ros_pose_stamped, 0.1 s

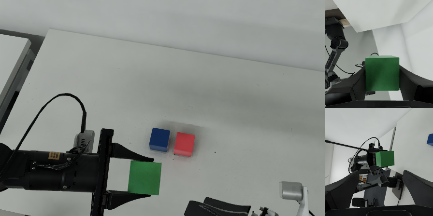R 166 -71 340, 29 92 -26, 19 -32 -93, 88. L 202 32 297, 18 -92 -35, 97 10 24, 48. Camera 135 -16 750, 40 8 -91, 20 -98 0
right_pose: {position: {x: 0.1657, y: -0.0712, z: 0.3398}, orientation: {x: -0.795, y: 0.011, z: -0.175, w: 0.581}}
right_gripper: {position: 0.0881}
left_pose: {position: {x: 0.2015, y: 0.0318, z: 0.2974}, orientation: {x: 0.598, y: 0.564, z: -0.301, w: 0.483}}
left_gripper: {position: 0.0479}

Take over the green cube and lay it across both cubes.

right_pose: {position: {x: 0.1732, y: -0.0661, z: 0.3455}, orientation: {x: -0.776, y: 0.061, z: -0.132, w: 0.614}}
right_gripper: {position: 0.0886}
left_pose: {position: {x: 0.1944, y: 0.0207, z: 0.3209}, orientation: {x: 0.532, y: 0.579, z: -0.378, w: 0.487}}
left_gripper: {position: 0.0048}
